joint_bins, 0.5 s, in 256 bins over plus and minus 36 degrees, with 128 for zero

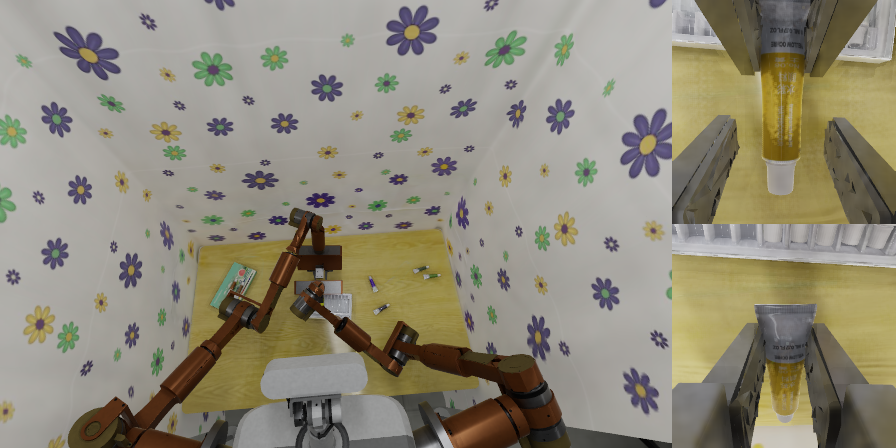R joints -37 113 60 -90 161 -106 49, 422 4 74, 31 -1 -95, 7 100 1, 13. L joints -6 107 82 35 2 -115 -26, 459 2 71, -30 3 -95, 7 100 1, 31. Camera 75 -36 1255, 45 -3 -89, -8 -100 -1

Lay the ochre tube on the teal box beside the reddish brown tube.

128 128 128 128 128 128 128 18 129 128 128 129 128 128 128 18
